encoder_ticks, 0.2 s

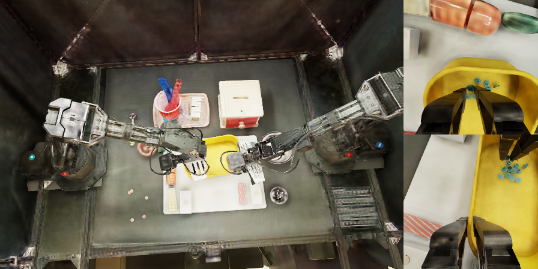R joints 10 -1 46 7 10 -11, -76 -92 51, -12 54 -83, 97 26 2, 5. L joints -6 22 5 0 63 162, -42 33 42, 0 2 -100, 98 21 1, 10. Camera -289 27 976, 36 -2 -93, -6 -100 -1
2162,2033,2575,2123,2166,1926,5,1979,2299,2105,2045,2768,3889,10

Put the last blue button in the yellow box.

2162,2033,2575,2123,2166,1926,0,1982,2305,2113,2048,2751,3892,0
